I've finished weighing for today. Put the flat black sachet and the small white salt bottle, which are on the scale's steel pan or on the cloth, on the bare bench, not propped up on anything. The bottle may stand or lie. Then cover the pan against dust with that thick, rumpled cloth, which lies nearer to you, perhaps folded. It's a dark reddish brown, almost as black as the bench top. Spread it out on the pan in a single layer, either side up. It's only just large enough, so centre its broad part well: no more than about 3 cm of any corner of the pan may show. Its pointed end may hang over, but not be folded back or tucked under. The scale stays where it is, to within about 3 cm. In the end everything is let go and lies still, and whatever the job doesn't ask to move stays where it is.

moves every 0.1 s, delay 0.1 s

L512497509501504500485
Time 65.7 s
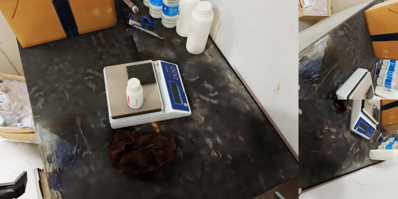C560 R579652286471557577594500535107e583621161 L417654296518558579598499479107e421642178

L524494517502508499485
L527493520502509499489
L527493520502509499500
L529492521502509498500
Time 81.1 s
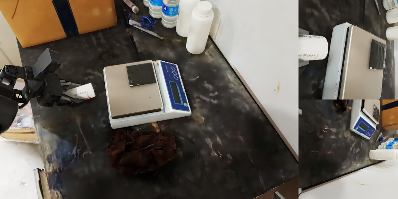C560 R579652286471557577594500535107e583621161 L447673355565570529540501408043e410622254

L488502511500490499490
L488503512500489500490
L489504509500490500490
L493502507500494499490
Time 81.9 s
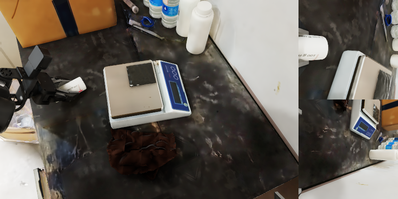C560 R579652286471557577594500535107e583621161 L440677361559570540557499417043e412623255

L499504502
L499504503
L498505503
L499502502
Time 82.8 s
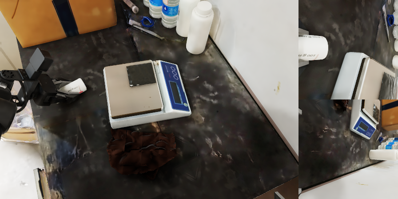C560 R579652286471557577594500535107e583621161 L439679362559570540556499417043e413623256

L499500501500500500540
L500500500500500500540
L500500500500500500525
L501500500500500500513
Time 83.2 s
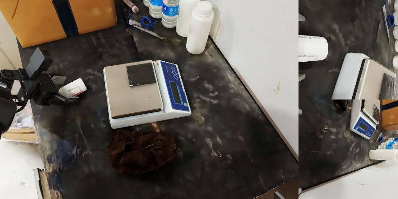C560 R579652286471557577594500535107e583621161 L439679362559570540557500417088e414622257

L500500500500500500505
hold
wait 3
L500480499
L500460498
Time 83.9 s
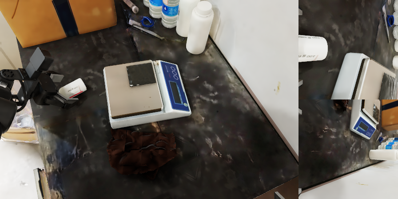C560 R579652286471557577594500535107e583621161 L439678362559570540557499418097e413622256

L513456501501503500500
L526465503501506501500
L534475504501507501500
L535482504500507501500
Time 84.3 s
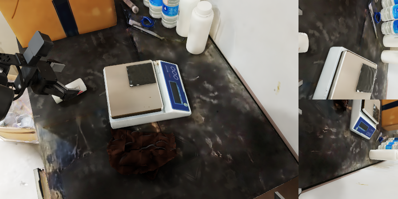C560 R579652286471557577594500535107e583621161 L445664362560570537553500415097e411620257

L532487503500507501500
L531486504500507502500
L532486504500507502500
L531486504500506501500
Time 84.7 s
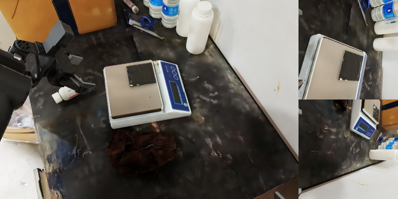C560 R579652286471557577594500535107e583621161 L459658363563572531544500410097e416617262

L530488504500506501500
L531487504500506501500
L531487504500506501500
L530487504499506502500
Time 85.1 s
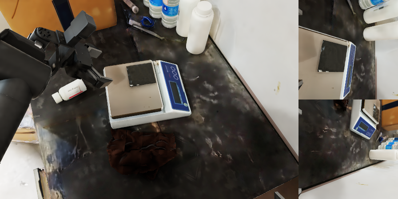C560 R579652286471557577594500535107e583621161 L472653364565572525536500407097e422614267

L530487504499506502500
L529487504500506501500
L517492503500504501500
L512494502500503501500
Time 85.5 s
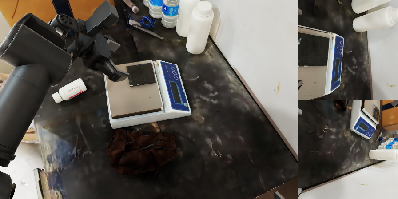C560 R579652286471557577594500535107e583621161 L484648365565573519528500404097e429610272

L513494502500503501500
L515494502500503501500
L512495502
L508496501500502501500
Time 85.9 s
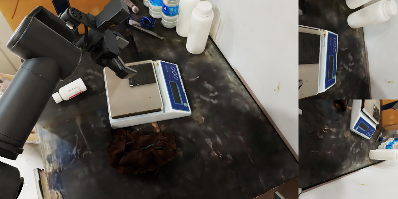C560 R579652286471557577594500535107e583621161 L489646366565574516524500403097e433607275

L506497501e501491504
L505497502e499491503
L503497502501501501500
L504497501
